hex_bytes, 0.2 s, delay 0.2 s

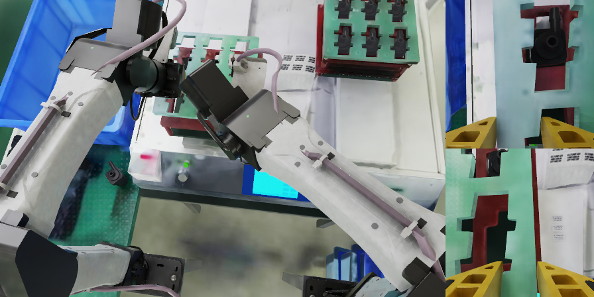R 13 546 271, 9 81 58, 99 0 -14, 25. L -146 541 340, 6 88 47, 99 2 -15, 32. Camera 880, -5 94 33, 100 6 0

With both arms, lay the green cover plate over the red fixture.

804802807800800800FFF8058017FA800800800FFF
